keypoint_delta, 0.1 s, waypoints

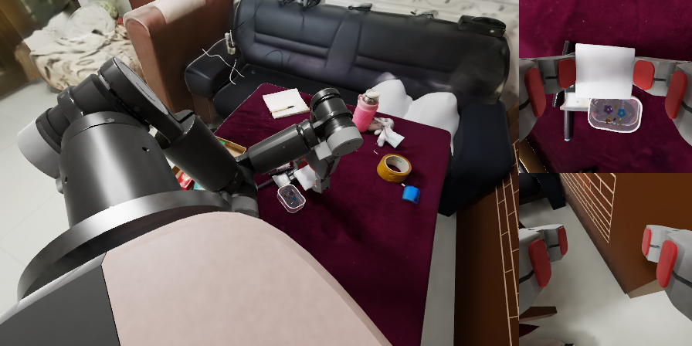R 677 735 -145, 64 66 39, 52 -1 -85, 106. L 175 703 530, 10 96 27, 52 18 -83, 56. Base. Head 58 52. Camera 776, 0 79 61, 100 0 0

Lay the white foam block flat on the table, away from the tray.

R500500500501500501500500501 L569535401519490463530518461 B500500500 E497500
